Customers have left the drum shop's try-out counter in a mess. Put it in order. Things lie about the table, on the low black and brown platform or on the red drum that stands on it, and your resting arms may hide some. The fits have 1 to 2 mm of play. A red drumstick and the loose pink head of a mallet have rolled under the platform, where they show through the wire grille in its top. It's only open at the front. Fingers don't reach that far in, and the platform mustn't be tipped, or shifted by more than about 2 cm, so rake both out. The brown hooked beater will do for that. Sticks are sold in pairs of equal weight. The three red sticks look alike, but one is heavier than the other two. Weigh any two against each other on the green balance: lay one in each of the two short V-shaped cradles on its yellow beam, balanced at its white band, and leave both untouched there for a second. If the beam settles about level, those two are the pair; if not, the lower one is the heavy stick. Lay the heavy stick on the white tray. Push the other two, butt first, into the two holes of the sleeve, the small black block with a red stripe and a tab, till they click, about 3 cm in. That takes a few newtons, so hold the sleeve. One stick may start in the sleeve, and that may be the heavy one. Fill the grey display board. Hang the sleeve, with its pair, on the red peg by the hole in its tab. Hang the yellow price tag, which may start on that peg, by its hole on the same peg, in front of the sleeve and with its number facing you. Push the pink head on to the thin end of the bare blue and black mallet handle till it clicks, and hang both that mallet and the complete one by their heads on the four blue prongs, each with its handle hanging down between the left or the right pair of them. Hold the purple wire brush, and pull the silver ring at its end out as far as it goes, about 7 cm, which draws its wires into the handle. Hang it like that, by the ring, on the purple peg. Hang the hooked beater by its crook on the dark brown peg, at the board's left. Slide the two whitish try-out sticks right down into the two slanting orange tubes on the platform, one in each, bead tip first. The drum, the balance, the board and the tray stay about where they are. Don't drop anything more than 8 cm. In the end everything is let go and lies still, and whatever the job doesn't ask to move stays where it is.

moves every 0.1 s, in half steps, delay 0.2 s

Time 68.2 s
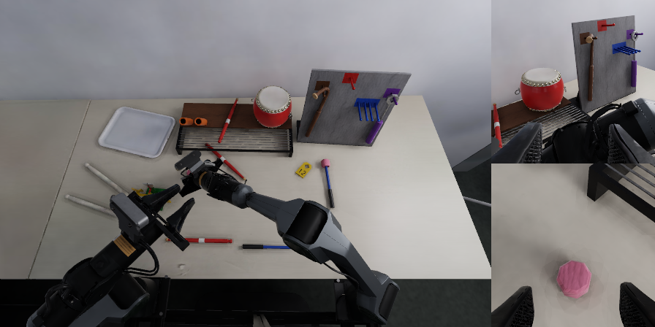C563 R452698343451572549571500571054 L466630300563511577577502436038

R489522509
R479546518
R477560522
R478562521
R480548520
R481536521
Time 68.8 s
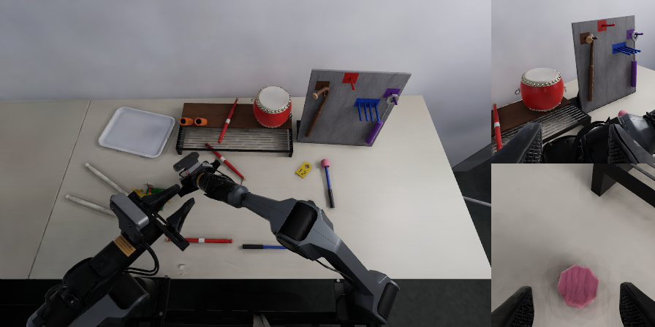C563 R448707345452573549571500570054 L466630300563511577577502436038

R487518516
R495506512
R498500507501500502460
R500496506501500502460
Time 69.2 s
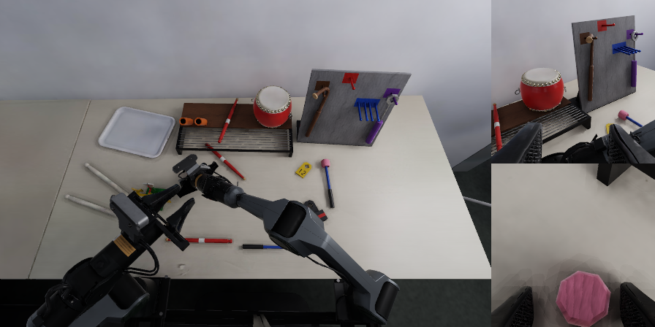C563 R446712347452573549571500570054 L466630300563511577577502436038

R500498506501500502461
R501500504501498502472
R501500504501498502472
R501500504501500502472
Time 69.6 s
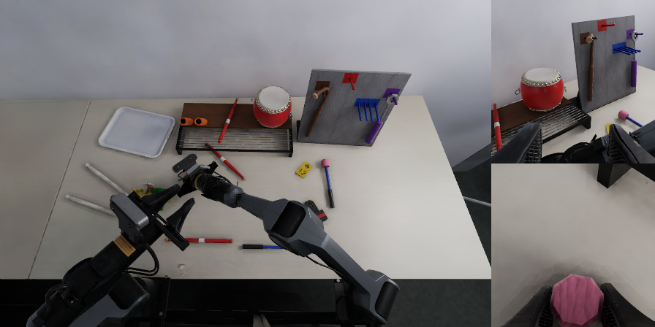C563 R446711347452573549571500570029 L466630300563511577577502436038

R501484504
R501470504
R505446503498500501490
R508420503497504503490
R525416502485514510490 L516520518505502512500
R541422499473522518490 L530542538508502525500
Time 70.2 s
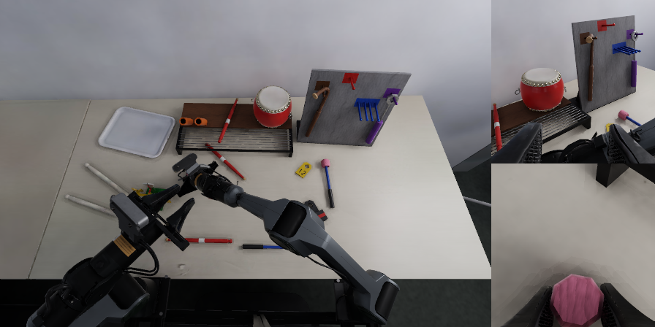C563 R446708346453574548572501569029 L466630300563511577577502436038

R561444495460530521490 L552572542511512538500
R575466489450538522490 L567590535512520542500
R582474485444540521490 L573600514508532540500
R581474484443542522490 L573604496503540537500
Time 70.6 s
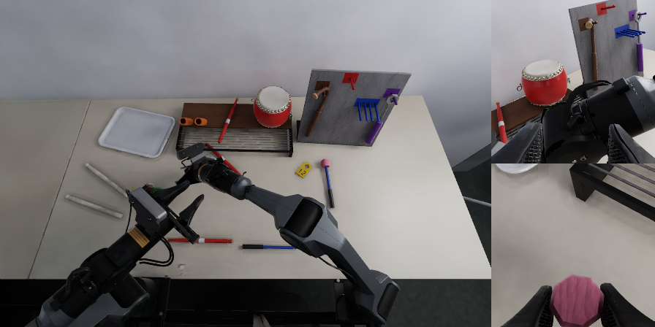C563 R454697346452577541581521555029 L473639305564519575572518433038

R579470482443542525490 L569606473493546532500
R577470482444542527490 L564610458486546527500
R577470482444540527490 L552612447480544525500
R577470479445540525490 L544610444477542522500
